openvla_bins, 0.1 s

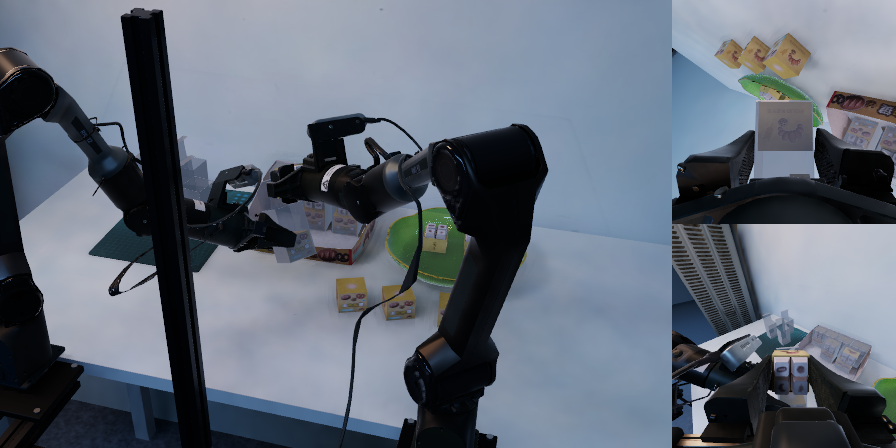R -67 -74 1203, -52 -15 84, 85 -21 49, 42. L -87 24 1256, 84 22 49, -51 5 86, 47. Camera 803, 0 -86 -52

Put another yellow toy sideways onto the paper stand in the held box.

127 129 129 128 128 128 81 128 128 128 128 128 128 94
